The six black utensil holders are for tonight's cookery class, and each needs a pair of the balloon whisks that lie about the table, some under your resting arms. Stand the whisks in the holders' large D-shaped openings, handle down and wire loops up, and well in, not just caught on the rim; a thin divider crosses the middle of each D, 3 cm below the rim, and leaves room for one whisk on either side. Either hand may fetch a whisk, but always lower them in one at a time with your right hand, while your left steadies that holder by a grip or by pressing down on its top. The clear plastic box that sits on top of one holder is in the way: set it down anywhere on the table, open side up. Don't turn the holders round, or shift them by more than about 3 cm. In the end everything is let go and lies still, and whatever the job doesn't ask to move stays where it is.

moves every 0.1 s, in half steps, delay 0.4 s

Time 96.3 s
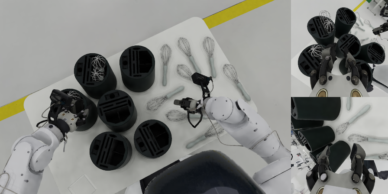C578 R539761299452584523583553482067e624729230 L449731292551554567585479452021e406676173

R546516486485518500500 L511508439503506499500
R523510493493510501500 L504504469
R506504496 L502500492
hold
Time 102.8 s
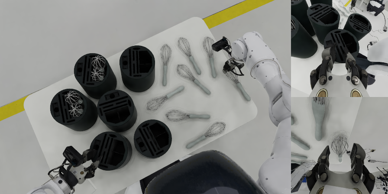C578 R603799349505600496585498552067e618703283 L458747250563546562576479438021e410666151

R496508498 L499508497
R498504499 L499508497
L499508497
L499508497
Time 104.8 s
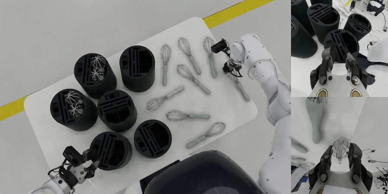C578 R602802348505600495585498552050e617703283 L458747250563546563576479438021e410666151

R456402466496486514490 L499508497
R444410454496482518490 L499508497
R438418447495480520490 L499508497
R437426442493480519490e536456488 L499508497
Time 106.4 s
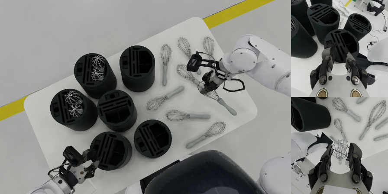C578 R553744309463590477540538583050e639684275 L458747250563546563576479438021e410666151

R457466465501490516490 L499508497
R449462457501488516490 L499508497
R466474469501490512490 L499508497
R463474470501490512490 L499508497
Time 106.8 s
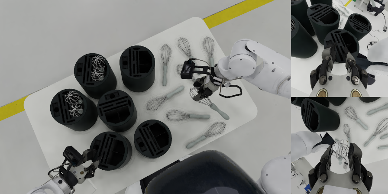C578 R546738302457587475531540586050e640682275 L458747250563546563576479438021e410666151

R457468465501490516490 L499508497
R448462456502488519490 L499508497
R466474469503490512490 L499508497
R464474468503490512490 L499508497
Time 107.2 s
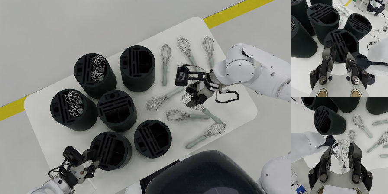C578 R538732295450582472520542588050e639682276 L458747250563546563576479438021e410666151

R455468464504490515490 L499508497
R449464457504488520490e488500512 L499508497
R465476471503492512490e492498507 L499508497
R466478469503492512490 L500508496
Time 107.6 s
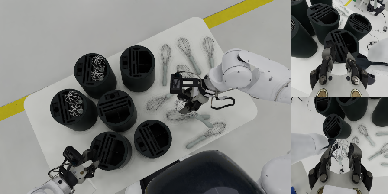C578 R529726288444577470510542590050e638683277 L458747250563546563576479438021e410666151

R454470461503492517490 L499508497
R449466454505488518490 L499508497
R466478469503492512490 L500508496
R464478468502492514490 L500508496
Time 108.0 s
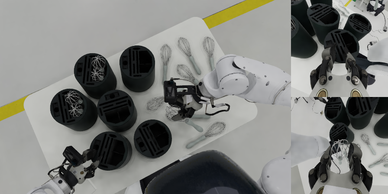C578 R521720282437571468499540592050e635684279 L458747250563546563576479438021e410666151

R454474461505492518490 L499508497
R448470451506490520490 L499508497
R465480466503492512490 L500508496
R463484465503492512490 L500508496
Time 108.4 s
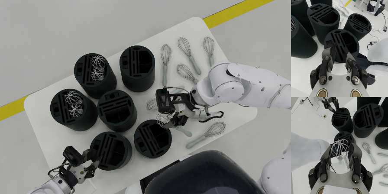C578 R513715275432565466490537592050e632686281 L458747250563546563576479438021e410666151

R450482459507492519490 L499508497
R445478448507490523490 L499508497
R464486463502494514490 L500508496
R464488463502494514490 L500508496
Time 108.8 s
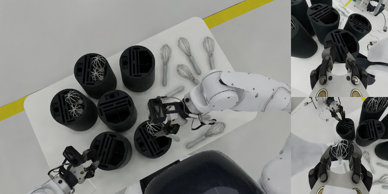C578 R504710268426558465481531593050e627689284 L458747250563546563576479438021e410666151

R452488460506494520490 L499508497
R445486448507492523490e453546502 L499508497
R466492464503494512490e467534500 L500508496
R465490462502494514490 L500508496
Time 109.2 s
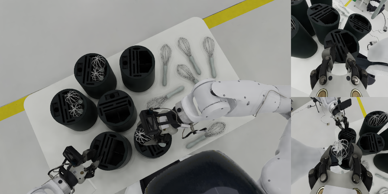C578 R495706261421550464473524593050e621694286 L458747250563546563576479438021e410666151

R452490460508496521490 L499508497
R447490449507494523490 L499508497
R468494465503496512490 L500508496
R471496471501496512490 L500508496
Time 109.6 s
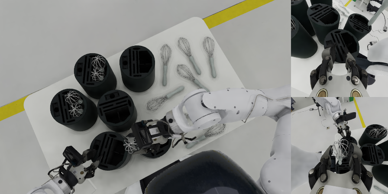C578 R486704253416541463466515593050e614700286 L458747250563546563576479438021e410666151

R467496476505498513490 L499508497
R468498470503496512490 L499508497
R473496477502498510490 L500508496
R480500482503498508490 L500508496
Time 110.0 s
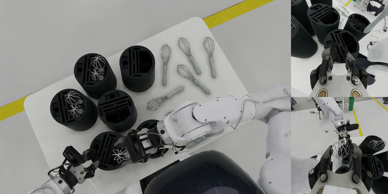C578 R478702246413531463463506593050e607705286 L458747250563546563576479438021e410666151

R483498483503500508490 L499508497
R486500487502500505490 L499508497
R488500488500498504490 L500508496
R489500490500500504490 L500508496
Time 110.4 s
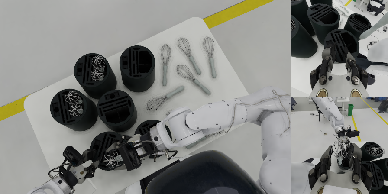C578 R472702242411526462461500592050e602708286 L458747250563546563576479438021e410666151

R489500490500500504490 L499508497
R488498488500500504490 L499508497
R492500494 L500508496
L500508496
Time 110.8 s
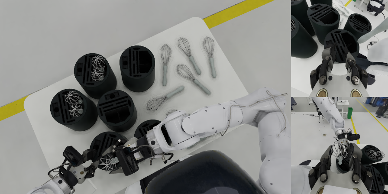C578 R470702240410523462461497592050e599710285 L458747250563546563576479438021e410666151

L499508497
L499508497
L500508496
L500508496
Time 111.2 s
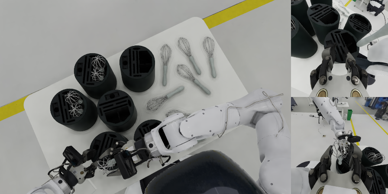C578 R468702238410521462461496592050e598711285 L458747250563546563576479438021e410666151

L499508497
L499508497
R500514500503498503490 L500508496
R497530501505498504490 L500508496
R500552504 L499508497
R502560505 L499508497
R504572506 L500508496
R506578507 L500508496
R505566504 L500508496
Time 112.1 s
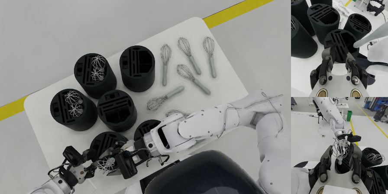C578 R468706238410519462460492591050e599712283 L458747250563546563576479438021e410666151

R506566507 L500508496
R505570509 L499508497
R505564509 L499508497
R504556506 L500508496
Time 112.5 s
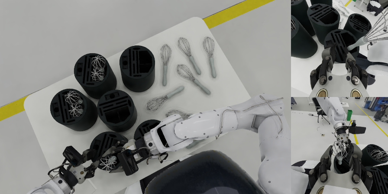C578 R468720240410520462460493591050e602715280 L458747250563546563576479438021e410666151

R504552506 L500508496
R505546504e505514485 L500508496
R504536502e502514486 L500508496
R501528503 L500508496
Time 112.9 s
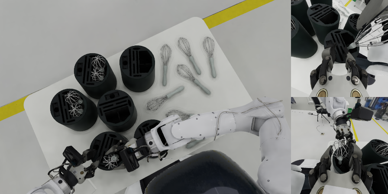C578 R468731241410519462460492591050e603717278 L458747250563546563576479438021e410666151

R501524503 L499508497
R502520501 L500508496
R502518501 L500508496
R502518501 L500508496
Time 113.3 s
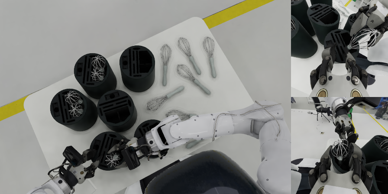C578 R469739242410520462460493591050e604719276 L458747250563546563576479438021e410666151

R502518501 L500508496
R502518501 L500508496
R501514503 L500508496
R502510501 L500508496
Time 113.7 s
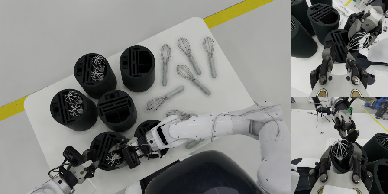C578 R469742243410520462460493591050e604719275 L458747250563546563576479438021e410666151

R500504500 L500508496
L500508496
L500508496
L500508496
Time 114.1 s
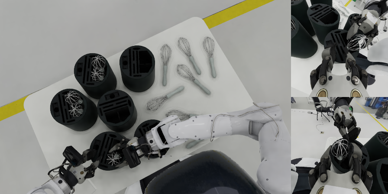C578 R469744243410520462460493591050e604720275 L458747250563546563576479438021e410666151

L500508496
L500508496
L500508496
R500500500500500500519 L500508496
R500500500500500500519 L500508496
R500500500500500500516 L500508496
R500500500500500500505 L500508496
L500508496
